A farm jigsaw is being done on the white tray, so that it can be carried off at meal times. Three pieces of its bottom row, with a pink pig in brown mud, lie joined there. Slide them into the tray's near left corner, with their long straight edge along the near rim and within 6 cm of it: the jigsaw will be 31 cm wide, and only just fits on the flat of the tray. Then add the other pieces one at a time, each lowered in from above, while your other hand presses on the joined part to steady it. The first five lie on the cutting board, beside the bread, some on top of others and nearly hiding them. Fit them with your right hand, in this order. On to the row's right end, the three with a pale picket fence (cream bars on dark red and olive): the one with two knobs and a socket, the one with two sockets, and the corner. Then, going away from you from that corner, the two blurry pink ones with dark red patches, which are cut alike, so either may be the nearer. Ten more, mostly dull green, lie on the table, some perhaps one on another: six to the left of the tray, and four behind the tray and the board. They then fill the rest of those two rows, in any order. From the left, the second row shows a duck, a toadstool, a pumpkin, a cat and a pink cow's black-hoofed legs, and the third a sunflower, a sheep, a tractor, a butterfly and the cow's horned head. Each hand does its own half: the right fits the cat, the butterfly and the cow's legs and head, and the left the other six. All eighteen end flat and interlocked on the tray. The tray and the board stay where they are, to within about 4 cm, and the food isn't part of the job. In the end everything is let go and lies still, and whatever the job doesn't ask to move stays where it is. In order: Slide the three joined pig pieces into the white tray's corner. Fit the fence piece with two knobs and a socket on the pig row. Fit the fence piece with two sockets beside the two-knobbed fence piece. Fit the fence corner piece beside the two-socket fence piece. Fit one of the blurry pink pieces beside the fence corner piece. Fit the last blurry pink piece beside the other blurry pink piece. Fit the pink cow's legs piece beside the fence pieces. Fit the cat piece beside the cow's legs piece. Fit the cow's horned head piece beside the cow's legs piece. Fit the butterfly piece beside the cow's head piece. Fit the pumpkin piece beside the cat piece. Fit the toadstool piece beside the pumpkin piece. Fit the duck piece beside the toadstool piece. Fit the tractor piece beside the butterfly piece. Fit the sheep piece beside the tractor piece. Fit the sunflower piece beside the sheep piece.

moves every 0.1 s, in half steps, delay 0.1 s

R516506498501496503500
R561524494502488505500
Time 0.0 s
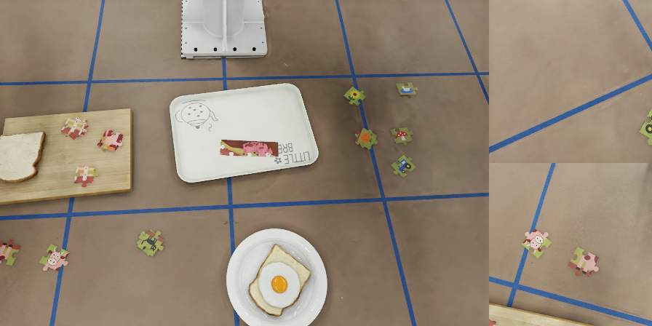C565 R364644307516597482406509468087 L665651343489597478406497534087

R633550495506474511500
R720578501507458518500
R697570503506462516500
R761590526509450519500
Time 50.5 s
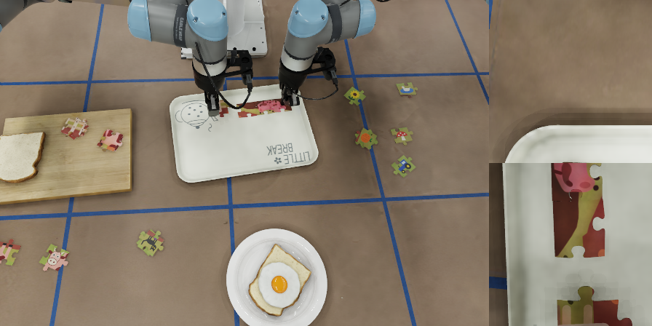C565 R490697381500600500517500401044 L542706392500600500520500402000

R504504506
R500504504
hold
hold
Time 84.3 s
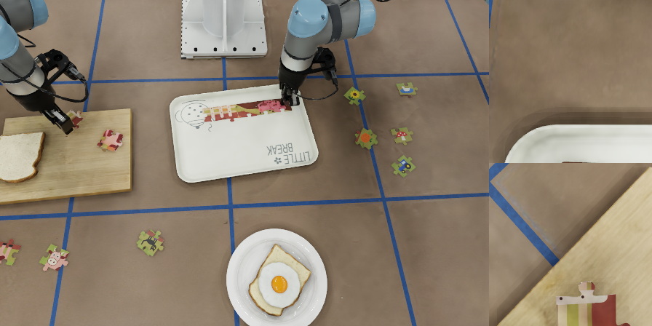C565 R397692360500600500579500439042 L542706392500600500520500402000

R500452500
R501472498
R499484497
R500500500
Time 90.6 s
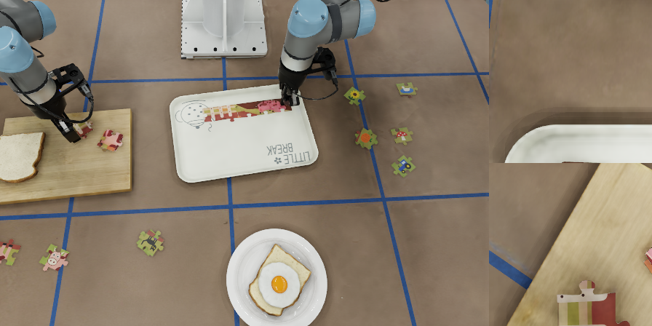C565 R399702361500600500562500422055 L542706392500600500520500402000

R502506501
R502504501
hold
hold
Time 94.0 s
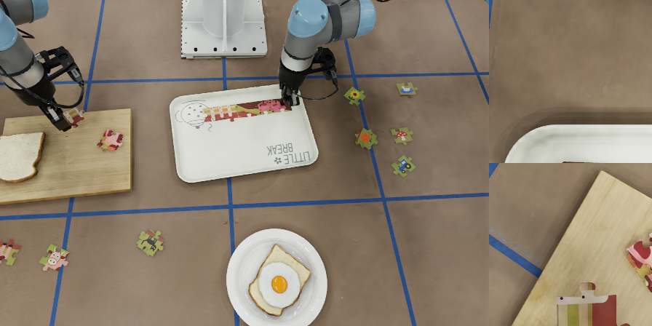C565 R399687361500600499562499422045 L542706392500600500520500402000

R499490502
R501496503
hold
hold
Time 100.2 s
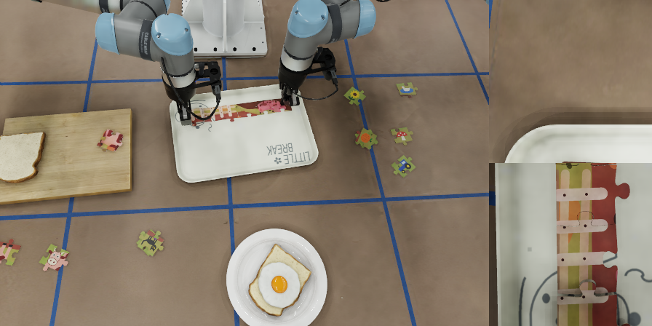C565 R472705378500600500519500402045 L542706392500600500520500402000

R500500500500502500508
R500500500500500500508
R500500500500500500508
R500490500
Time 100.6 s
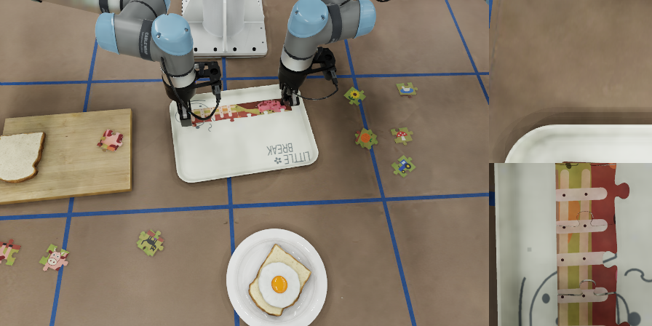C565 R472705378500600500519500402053 L542706392500600500520500402000

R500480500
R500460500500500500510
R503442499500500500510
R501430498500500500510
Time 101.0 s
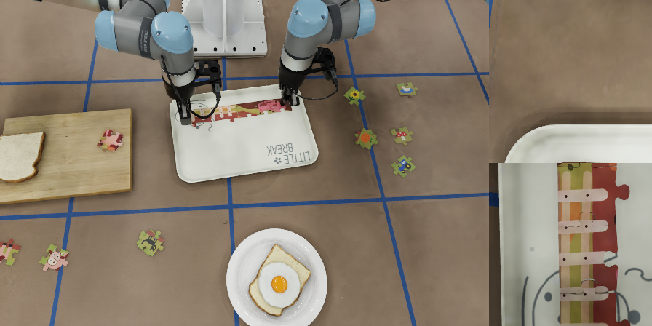C565 R472703379499600500519500402053 L542706392500600500520500402000

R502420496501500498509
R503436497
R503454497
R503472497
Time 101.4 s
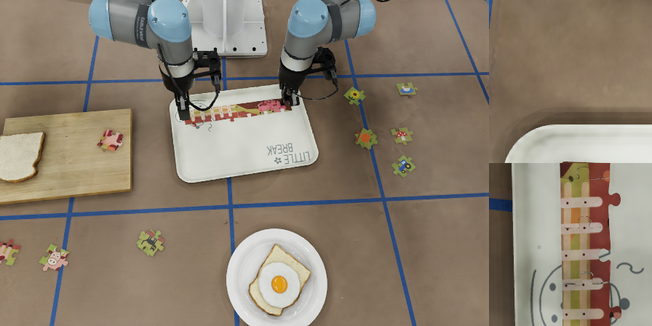C565 R472696379499600500519500402062 L542706392500600500520500402000

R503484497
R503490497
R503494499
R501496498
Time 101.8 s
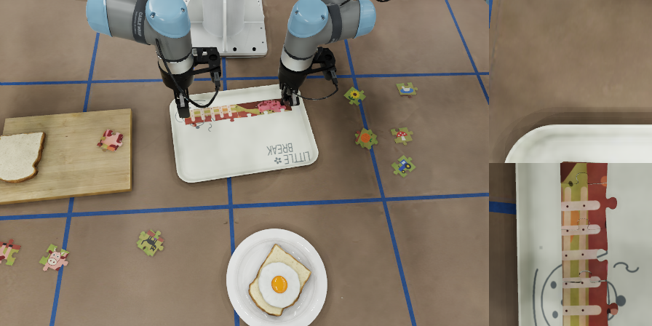C565 R472693379500600500519500402062 L542706392500600500520500402000

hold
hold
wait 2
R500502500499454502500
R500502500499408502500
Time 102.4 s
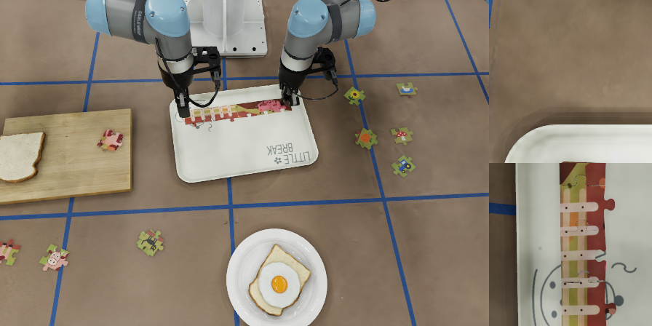C565 R472692378500600500519500402062 L542706392500600500520500402000

R500502500500366500500
R501502503500338500500
R500504504500322500500
R500502504500314500500
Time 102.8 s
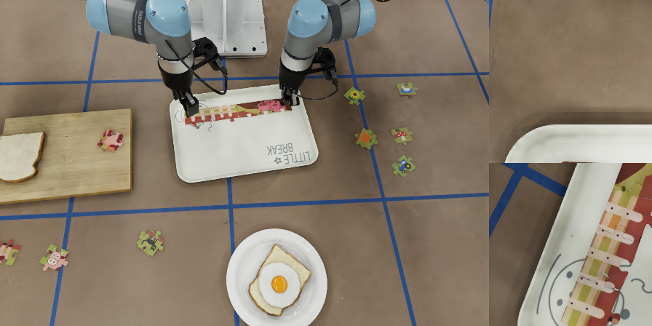C565 R472693378500600500562500421062 L542706392500600500520500402000

R500502504500308500500
R498502504500304500500
R498502504500344500500
R498502504500386500500
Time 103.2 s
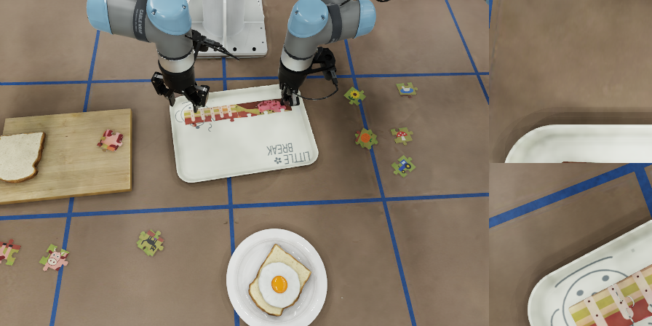C565 R472692378500600500598500480062 L542706392500600500520500402000

R498502504500426500500
R498502504500458500500
R498502504500480500500
R498504504499490502500
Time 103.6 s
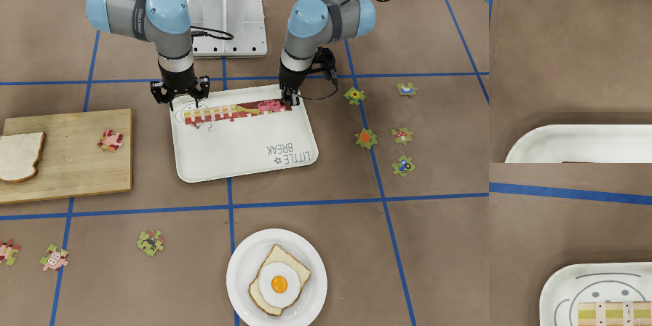C565 R472692378500600500598500519062 L542706392500600500520500402000

R499502502
hold
hold
R498500499
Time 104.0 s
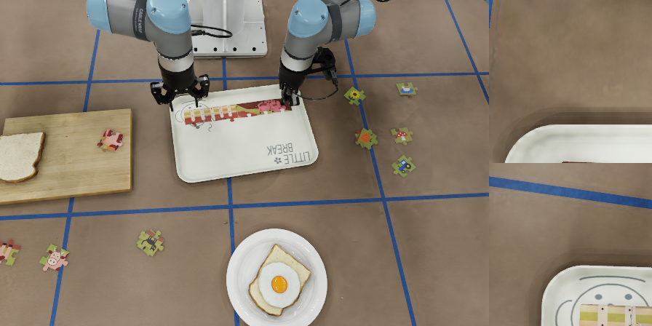C565 R472693378500600500597500523062 L542706392500600500520500402000

R492500492500496500500
R486500483501488498500
R473500471501476498500
R459502458501466498500
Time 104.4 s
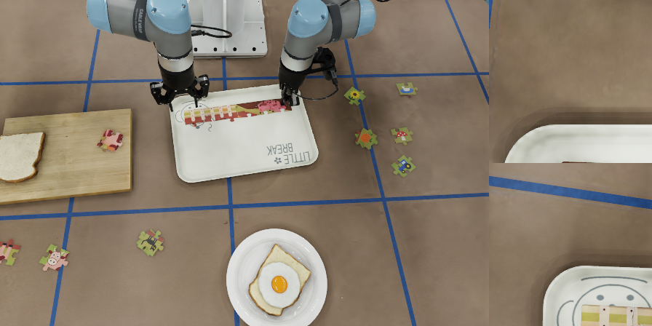C565 R471693378499600500597501525062 L542706392500600500520500402000

R446502448500454500500
R437502440500446500500
R426500433500438500500
R420498428500434500500
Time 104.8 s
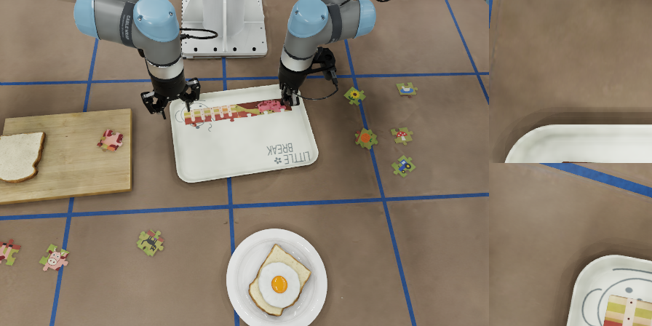C565 R466693373500600500591500541062 L542706392500600500520500402000

R414498426500430500500
R410496426500428500500
R409494428500426500500
R410494431500428500500
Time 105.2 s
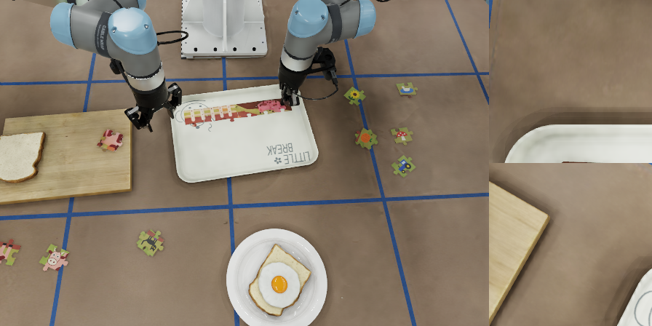C565 R456693364500600500576500565062 L542706392500600500520500402000

R413494434500430500500
R417492440500434500500
R423492447500440500500
R432492455500448500500
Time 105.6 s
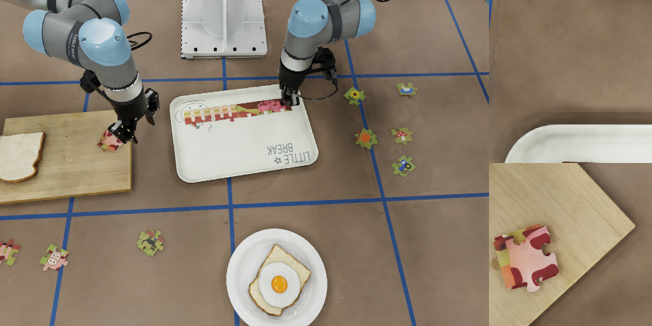C565 R447692357500600500554500584062 L542706392500600500520500402000

R444494463500458500500
R457496473500470500500
R471498481500482500500
R481500488500490500500
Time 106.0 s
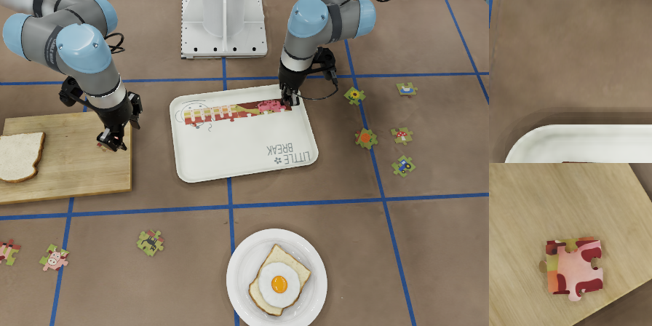C565 R440691352500600500537500593062 L542706392500600500520500402000

R488500493
R492500494
R495500496
R495500496
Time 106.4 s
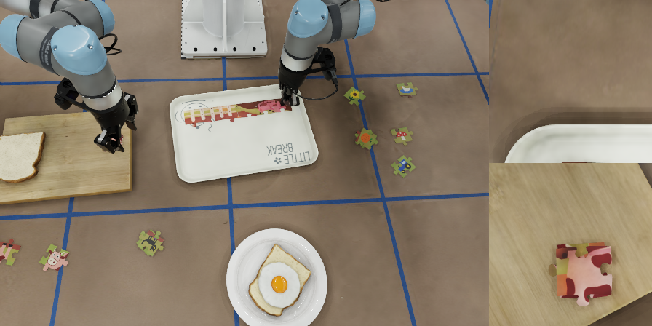C565 R439691351500600500534500594062 L542706392500600500520500402000

R497500497
hold
hold
hold
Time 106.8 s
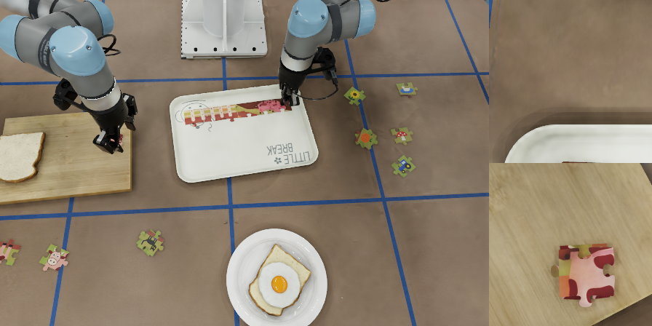C565 R438691351500600500534500594062 L542706392500600500520500402000

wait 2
R483520508
R451558522
R433576530
R442568529
R457550523
R477528514
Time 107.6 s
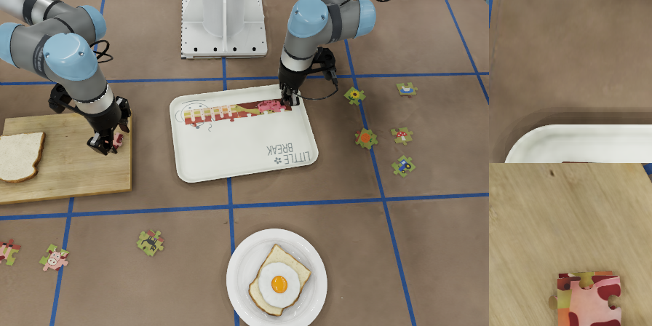C565 R432698353500600500534500594062 L542706392500600500520500402000

R488516508
R496508505
R498504504
hold
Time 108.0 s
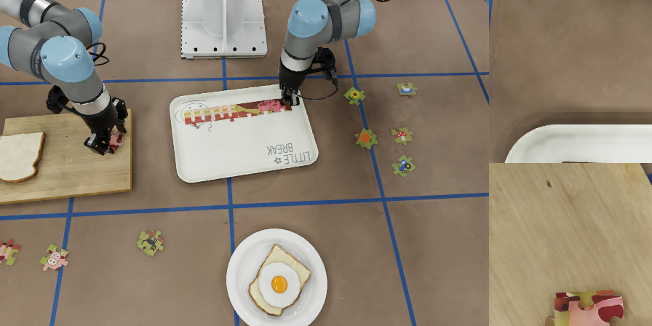C565 R429700354500600500534500594062 L542706392500600500520500402000

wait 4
R500500500
R500502500
R500504500
R500506500
R500508500
R500510500
R500508500
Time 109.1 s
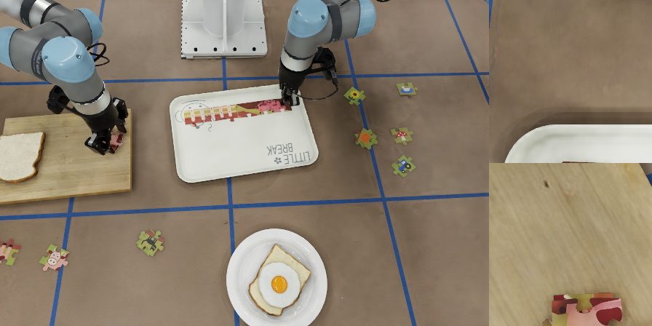C565 R429701355500600500534500594062 L542706392500600500520500402000

R501506498
R501504498
hold
hold
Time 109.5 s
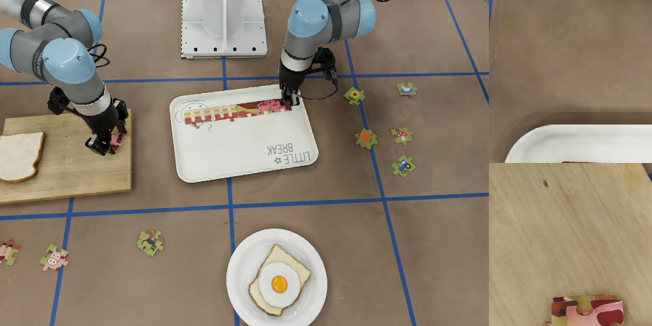C565 R429702355500600500534500594062 L542706392500600500520500402000

R500500500500500500495
R500500500500500500495
R500500500500500500495
hold
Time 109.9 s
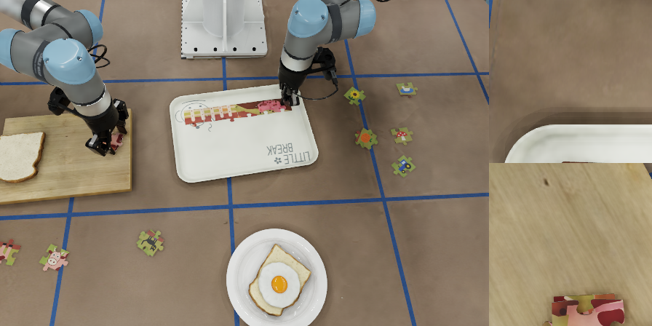C565 R429702355500600500534500594060 L542706392500600500520500402000

R500500500500500500494
R500500500500500500494
R500500500500500500494
hold
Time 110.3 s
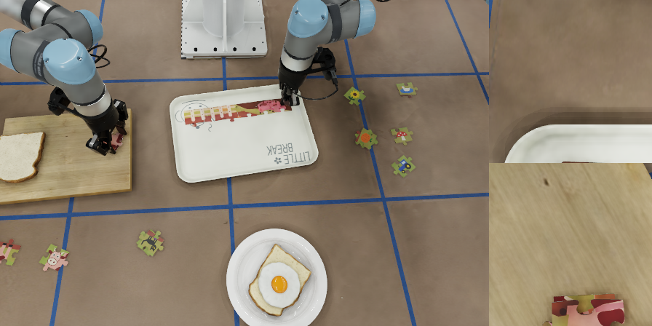C565 R429702355500600500534500594055 L542706392500600500520500402000

R500500500500500500494
R500500500500500500494
R500500500500500500494
hold
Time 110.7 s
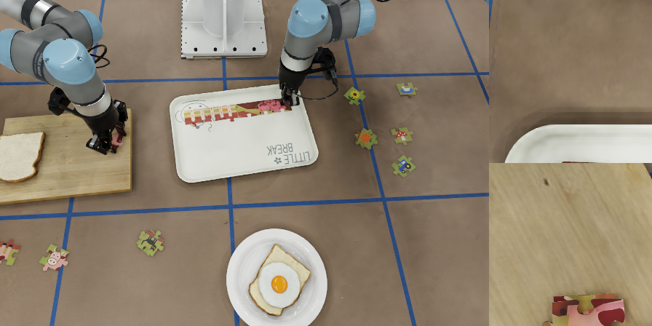C565 R429702355500600500534500594051 L542706392500600500520500402000

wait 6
R500490500
R500480500
R500460500
R500444500
R498432499
R496424498
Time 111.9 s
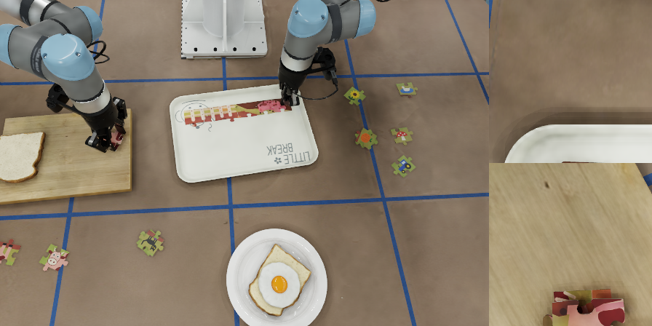C565 R430699355500600500534500594051 L542706392500600500520500402000

R496440498
R496458498
R498474499
R498486499
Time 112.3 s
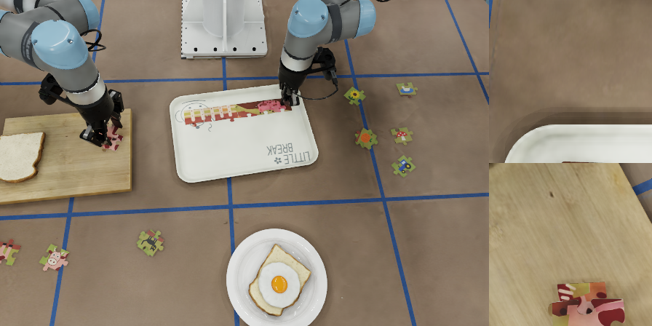C565 R430691355500600500534500594051 L542706392500600500520500402000

R498494499
hold
hold
hold
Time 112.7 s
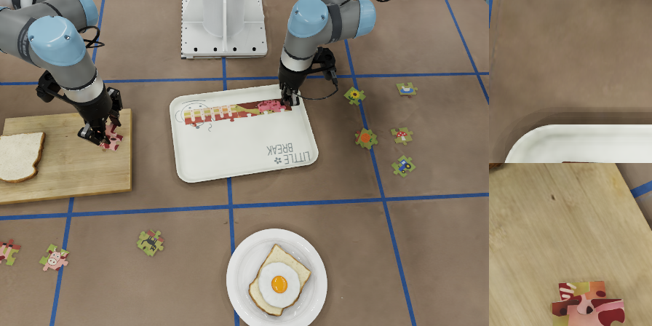C565 R429690355500600500534500594051 L542706392500600500520500402000

R500504500
hold
hold
hold
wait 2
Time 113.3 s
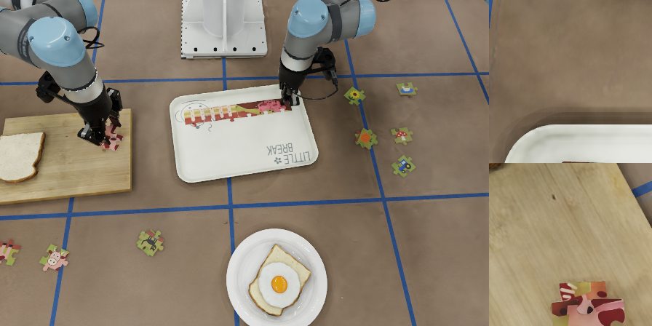C565 R429690354500600500534500594051 L542706392500600500520500402000

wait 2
R504500500500502500490
R513504499500508500490
R529508498500518500490
R548512495500528500490
R569518493500540500490
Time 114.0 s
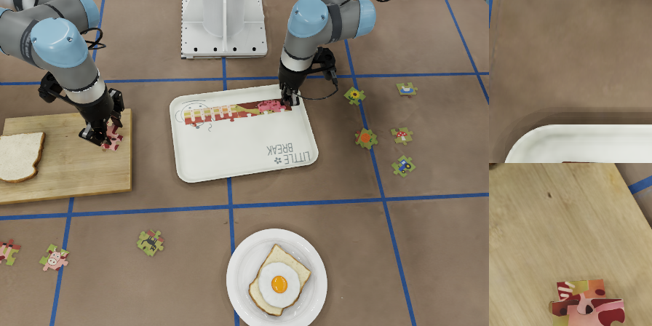C565 R431691354500600500537500593051 L542706392500600500520500402000

R588522493500552500490
R605524493500562500490
R620524495501570498490
R630524497501574498490
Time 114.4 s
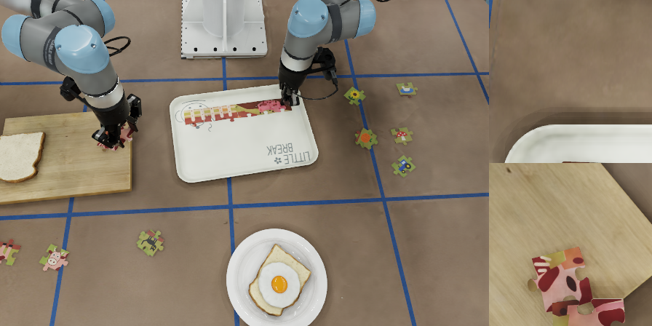C565 R440693354499600500555500584051 L542706392500600500520500402000

R639520501500578500490
R642518505500580500490
R643514507500580500490
R639510510500578500490
